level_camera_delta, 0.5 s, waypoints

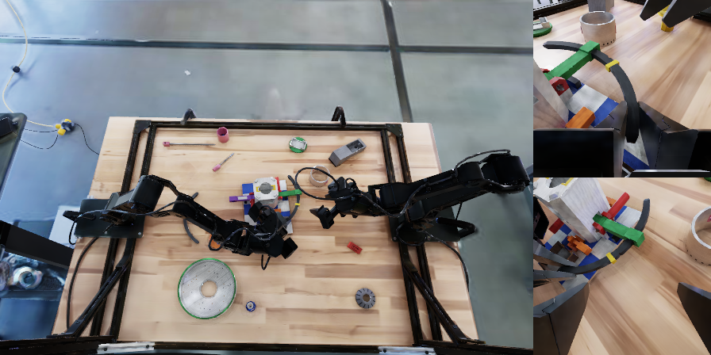R 178 946 349, -63 72 30, 67 29 68, 79. L 71 985 306, 67 50 55, 63 1 -77, 10. Camera 1024, 1 91 42, 100 -1 0

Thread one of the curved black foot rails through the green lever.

R500500500500500500501 L508499506500489500490
